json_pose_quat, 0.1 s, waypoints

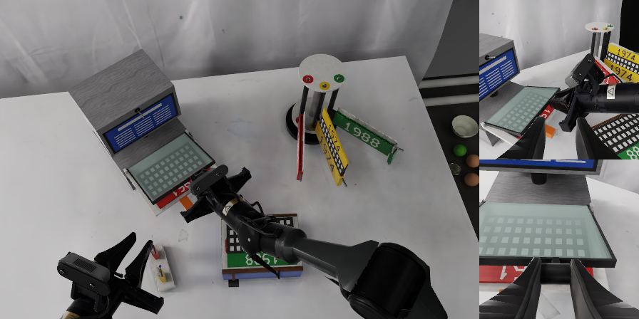R 401 67 136, 77 48 -43, 53 -85 0, 22. L 213 161 301, 82 -48 -29, -51 -86 -3, 24. Camera 3 7 944, 47 -3 -88, -11 -99 -2
{"right": {"position": [0.401, 0.067, 0.136], "rotation": [0.148, -0.814, -0.231, -0.513], "gripper": 0.022}, "left": {"position": [0.213, 0.161, 0.301], "rotation": [0.146, 0.771, -0.225, 0.577], "gripper": 0.024}}

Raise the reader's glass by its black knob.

{"right": {"position": [0.424, 0.078, 0.191], "rotation": [0.158, -0.787, -0.224, -0.553], "gripper": 0.018}, "left": {"position": [0.213, 0.162, 0.300], "rotation": [0.145, 0.771, -0.225, 0.577], "gripper": 0.025}}
